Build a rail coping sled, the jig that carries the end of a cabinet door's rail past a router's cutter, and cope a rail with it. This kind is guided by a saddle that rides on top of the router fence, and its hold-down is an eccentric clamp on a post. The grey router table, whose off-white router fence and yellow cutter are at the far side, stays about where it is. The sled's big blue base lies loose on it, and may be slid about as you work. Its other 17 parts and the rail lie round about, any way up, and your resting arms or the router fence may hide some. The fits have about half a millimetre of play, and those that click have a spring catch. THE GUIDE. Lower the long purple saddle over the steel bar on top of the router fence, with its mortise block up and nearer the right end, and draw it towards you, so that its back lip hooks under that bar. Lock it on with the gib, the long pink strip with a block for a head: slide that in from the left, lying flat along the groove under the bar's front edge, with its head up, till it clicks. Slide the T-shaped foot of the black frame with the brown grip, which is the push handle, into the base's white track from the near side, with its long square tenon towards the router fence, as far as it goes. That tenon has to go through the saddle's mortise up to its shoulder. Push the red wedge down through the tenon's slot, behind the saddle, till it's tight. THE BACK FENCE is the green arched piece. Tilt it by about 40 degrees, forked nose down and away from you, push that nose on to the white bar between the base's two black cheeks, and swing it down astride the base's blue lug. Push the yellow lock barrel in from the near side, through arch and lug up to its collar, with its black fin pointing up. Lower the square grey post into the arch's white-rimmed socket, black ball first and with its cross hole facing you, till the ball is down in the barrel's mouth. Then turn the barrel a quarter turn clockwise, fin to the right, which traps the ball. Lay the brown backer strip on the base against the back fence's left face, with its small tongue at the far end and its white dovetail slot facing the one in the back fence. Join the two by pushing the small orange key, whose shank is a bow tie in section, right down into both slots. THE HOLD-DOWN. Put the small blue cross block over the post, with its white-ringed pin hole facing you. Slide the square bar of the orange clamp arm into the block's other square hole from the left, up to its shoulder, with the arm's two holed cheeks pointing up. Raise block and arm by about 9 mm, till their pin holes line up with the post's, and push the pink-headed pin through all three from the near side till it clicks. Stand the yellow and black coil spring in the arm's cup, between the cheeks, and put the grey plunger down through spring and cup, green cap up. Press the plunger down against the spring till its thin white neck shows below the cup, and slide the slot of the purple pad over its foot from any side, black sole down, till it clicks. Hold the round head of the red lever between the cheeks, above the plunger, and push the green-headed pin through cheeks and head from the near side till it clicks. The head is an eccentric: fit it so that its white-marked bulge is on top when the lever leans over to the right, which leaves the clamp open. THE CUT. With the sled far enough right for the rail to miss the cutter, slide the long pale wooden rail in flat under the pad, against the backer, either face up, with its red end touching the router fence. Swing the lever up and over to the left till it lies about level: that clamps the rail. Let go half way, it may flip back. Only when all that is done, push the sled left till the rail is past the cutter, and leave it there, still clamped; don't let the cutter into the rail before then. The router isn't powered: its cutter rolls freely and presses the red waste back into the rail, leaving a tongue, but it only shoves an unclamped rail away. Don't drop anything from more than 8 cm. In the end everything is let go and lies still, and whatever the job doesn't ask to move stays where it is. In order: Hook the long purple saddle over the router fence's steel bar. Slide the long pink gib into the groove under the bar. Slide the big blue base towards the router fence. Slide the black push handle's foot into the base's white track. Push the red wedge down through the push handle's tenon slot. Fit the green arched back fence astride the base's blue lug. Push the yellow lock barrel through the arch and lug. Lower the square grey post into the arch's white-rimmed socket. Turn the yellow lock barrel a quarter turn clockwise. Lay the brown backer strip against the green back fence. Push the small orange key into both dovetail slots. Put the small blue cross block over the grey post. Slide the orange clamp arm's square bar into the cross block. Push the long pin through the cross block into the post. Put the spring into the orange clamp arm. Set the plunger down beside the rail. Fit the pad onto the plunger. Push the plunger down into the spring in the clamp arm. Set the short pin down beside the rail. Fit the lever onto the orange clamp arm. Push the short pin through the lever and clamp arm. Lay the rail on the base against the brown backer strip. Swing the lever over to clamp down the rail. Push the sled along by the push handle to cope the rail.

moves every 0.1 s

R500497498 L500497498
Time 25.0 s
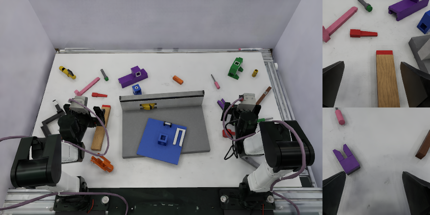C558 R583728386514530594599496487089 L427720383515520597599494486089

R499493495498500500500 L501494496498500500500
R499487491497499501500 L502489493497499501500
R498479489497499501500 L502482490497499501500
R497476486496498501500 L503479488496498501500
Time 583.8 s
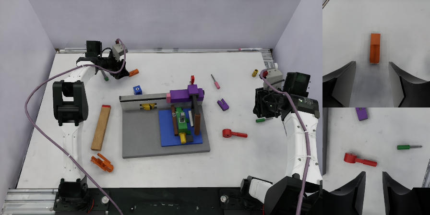C558 R589692364487577562598501520026 L458728442573551545552500415052

L502494501
L501494501
L501494501
L501494501
L501494501
L501494501
L501494501
L500494501
L500494501
L500494501
L500495501
L500495501
L500495501
L500495501
L500495501
L500495501
L500495501
L500495500
L500495501
L500495500
L500495500
L500495500
L500495500
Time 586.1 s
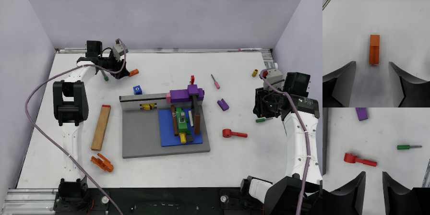C558 R589692364487577562598501520026 L458728442574550545552501415052

L504503501501501500488
L507510503501502500488
L508511503501503500491
L509517503
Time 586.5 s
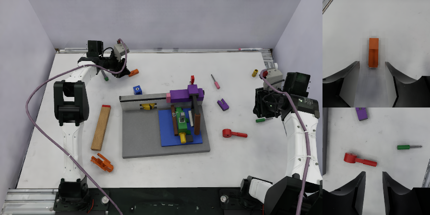C558 R589692364487577562598501520026 L460727442575549545550503414041

L508521504
L506525505
L505528506
L505532505497500500500
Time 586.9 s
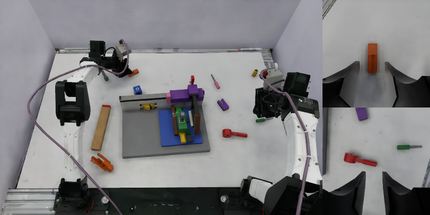C558 R589692364487577562598501520026 L462727443575548545549505413041

L504532505496500500500
L503530504496500500500
L503528504496500500500
L503527503496499500500
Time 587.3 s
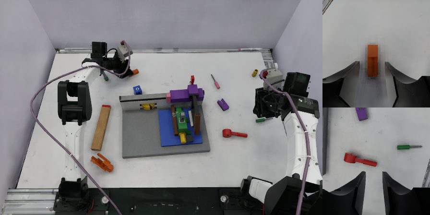C558 R589692364487577562598501520026 L464730444576548544548505413041

L503526502496499500500
L502525502496499500500
L500525501496499500500
L499525501496499500500
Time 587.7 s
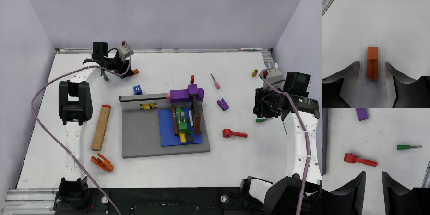C558 R589692364487577562598501520026 L464730444576548544548505412041

L499525501495499500500
L499525501495499500500
L499525500495499500500
L499525499495499500500
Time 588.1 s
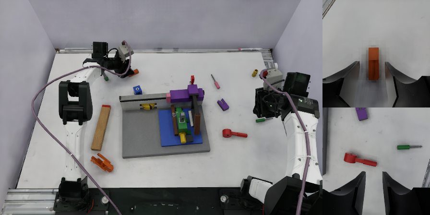C558 R589692364487577562598501520026 L464730445576547545548506412041

L499525499495499500500
L499525499495499500500
L498525499495499500500
L499525499495499500500
L499525499495499500500
L499525499495499500500
L499525499495499500500
L499525499495499500500
L499523499495499500500
L499516499496499500500
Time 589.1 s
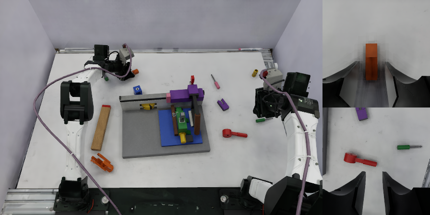C558 R589692364487577562598501520026 L464736444576549543548503412041

L499504501
L498498501
hold
hold
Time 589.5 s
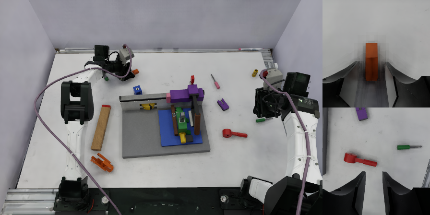C558 R589692364487577562598501520026 L465736444576549543548503412041

hold
L499500500499499501460
L499500500499499501460
L499500500499499501474
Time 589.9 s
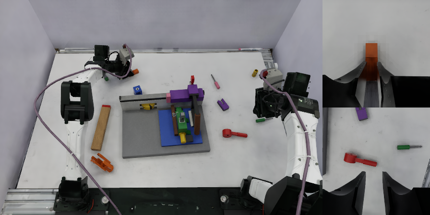C558 R589692364487577562598501520026 L465736444576549543548503412017

L498501500499499501484
L498501500499499501484
L498501500499499501484
L498501500
L498501500
hold
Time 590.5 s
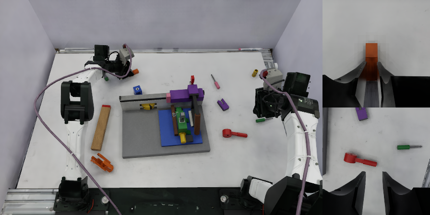C558 R589692364487577562598501520026 L465736444576549543548503412017

L498501500
hold
L499502500
hold
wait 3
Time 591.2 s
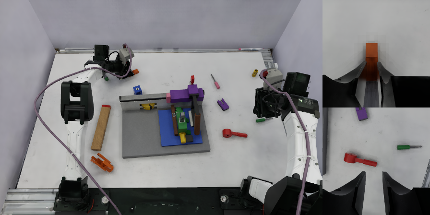C558 R589692364487577562598501520026 L464736444576549543548502412017

R494498501500501504500 L499491500
R488497502499502508500 L499482500
R478494503498502514500 L503470497501500501490
R469491504497503519500 L506459495503501501490
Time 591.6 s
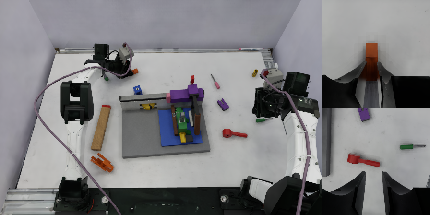C558 R587692364484577562598506518026 L464736444575551542549501413017

R463488505496503522513 L515453487507502503490
R460486505495503523513 L522442481512503505490
R464486504495503522509 L524437479515503506490
R465487503494503521500 L526434482520504506490
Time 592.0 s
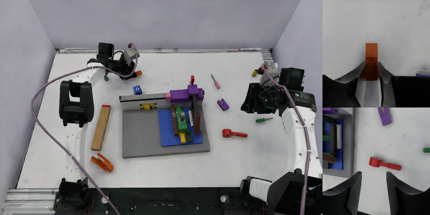C558 R578690366472575559596524514039 L471728437574554541546504411017

R466487502493503521500 L524438484522504506490
R465486502493503521500 L521447482521503506490
R465486502492502521500 L519451480521503506490
R465486502492502521500 L519450479522502506490
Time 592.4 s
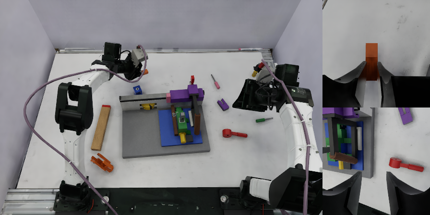C558 R569688367461573556591541509039 L479718429573553544542517411017

R466486502491502520500 L520448478523502505490
R466486502490502520500 L520446477524502504490
R465485502490502520500 L519446477524502504490
R466485502489502519500 L517448476524502503490
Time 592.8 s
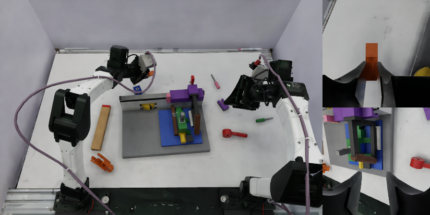C558 R561686368451571550583556503039 L486709419572550548537531412017

R466485501489502519500 L516450475523501503490
R466484502488502519500 L515452473523501502490
R466484501488502519500 L515453472523501501490
R466483502487502518500 L513454470523500500490
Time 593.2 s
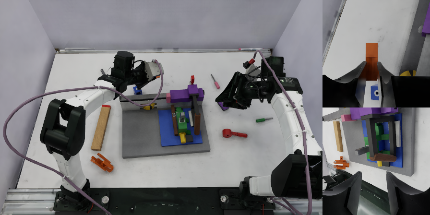C558 R553684368442568544574567494039 L493701408572546552533544416017

R465483502486501518500 L512455469523500500490
R467483503487501517500 L510458472522499499490
R466484502486501517500 L509458471522499498490
R466483502485501518500 L508460470522499498490
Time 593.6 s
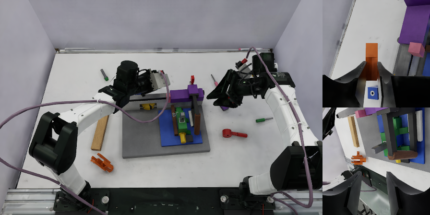C558 R544682369433565536564575483039 L498694397573539556530555422017

R470483502487501516500 L505465474519498498490
R469482504486501516500 L505464472520498497490
R467481504485500516500 L504464471520498495490
R473483504489500513500 L500471478517498496490
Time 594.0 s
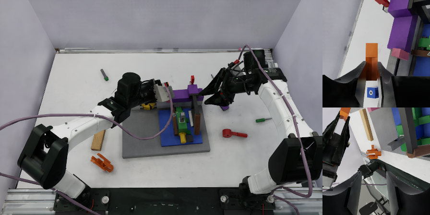C558 R536680370426562528554579471039 L501689386574532559529564429017

R473483503488499513500 L500470477517498495490
R473483502487500513500 L500469478518497494490
R471482503486499513500 L499473473517497494490
R470483502486499513500 L500472471517497494490
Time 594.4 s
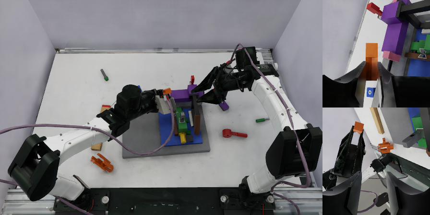C558 R529678371421558521547579460039 L503687377575526561529570434017

R478485501490499510500 L498472482515497494490
R480485501490499509500 L495474487514496493490
R482485502491499509500 L494478489512496494490
R484486502493499508500 L493482491511496495490
